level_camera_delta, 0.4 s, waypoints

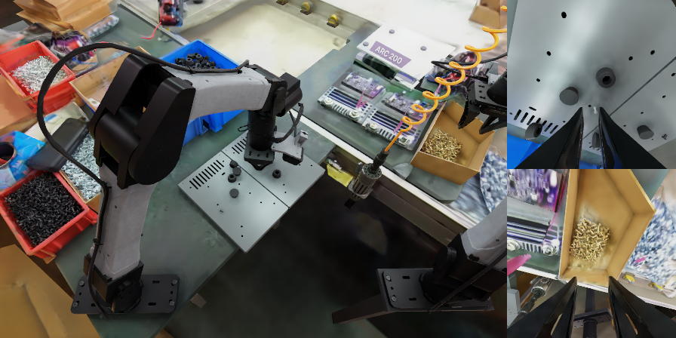R 518 486 435, -1 100 -1, 93 1 -37, 44. L 19 576 390, 0 100 1, -14 1 -99, 24. Camera 614, 0 84 54, 100 0 0

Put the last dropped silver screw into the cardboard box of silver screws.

R500500500500500500501 L495513495499502501501
